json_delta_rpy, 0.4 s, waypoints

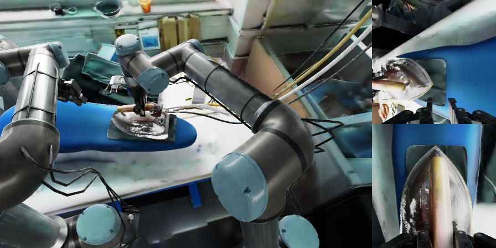R 417 229 244, -1 -1 -100, 100 -1 -1, 30. L 417 462 286, -1 -58 -82, 0 82 -58, 26. Camera -126 40 972, 56 2 -83, 5 -100 1

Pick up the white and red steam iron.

{"right": {"position": {"x": 0.0, "y": -1.0, "z": 18.4}, "rotation": {"roll": 0.1, "pitch": -0.1, "yaw": -0.1}, "grip": 0.00}, "left": {"position": {"x": -0.2, "y": 0.2, "z": -0.1}}}
